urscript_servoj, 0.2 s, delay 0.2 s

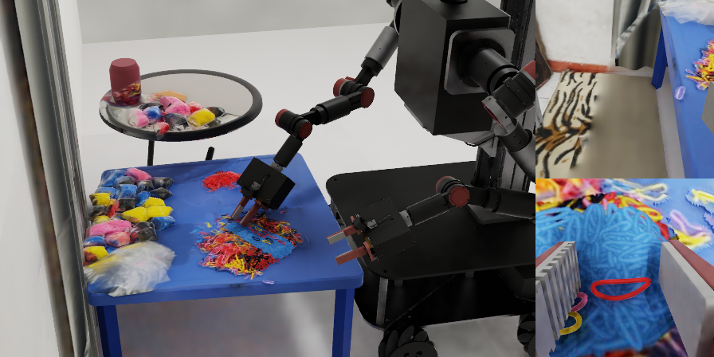R joints 134 -113 -109 -41 -5 42 2, 556 58 28, 66 35 -67, 47 -88 1, 34. L joints -49 -89 107 -141 28 34 -20, 390 397 141, 93 -1 -37, -1 -100 1, 70. Camera 810 1720 1118, -17 -85 -50, -98 19 0
servoj([2.3402, -1.9788, -1.9001, -0.7166, -0.0809, 0.7261, 0.0369]) # right
rq_move(131) # right
servoj([-0.8604, -1.5470, 1.8609, -2.4555, 0.4930, 0.6015, -0.3484]) # left
rq_move(0) # left

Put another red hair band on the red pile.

servoj([2.3442, -1.9244, -1.9286, -0.7362, 0.0960, 0.7308, -0.1102]) # right
rq_move(187) # right
